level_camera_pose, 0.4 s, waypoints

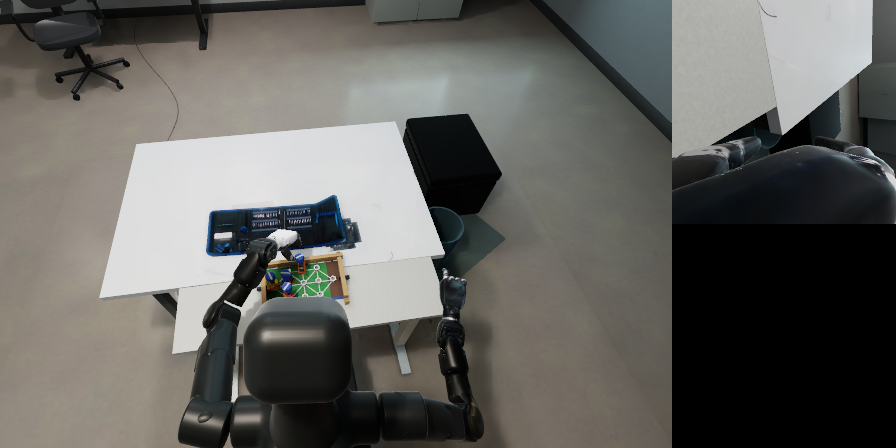R 388 1104 546, -14 57 81, 7 -81 59, 40, tips -33 84 168, -36 144 179, -33 94 115, -52 94 112, -70 99 108. L -122 1095 634, 37 93 -9, 23 0 97, 51, tips 3 84 165, 5 154 179, 14 99 111, 32 102 111, 50 107 111. Camera 1237, 1 82 57, 100 -2 0
R597776387486557581507419559040t500500500i500500500m500500500r500500500l500500500 L470774409537593491523500597051t500500500i500500500m500500500r500500500l500500500

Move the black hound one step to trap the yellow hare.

R608775388483538591551424541045t500501500 L470774408537592490524501597056
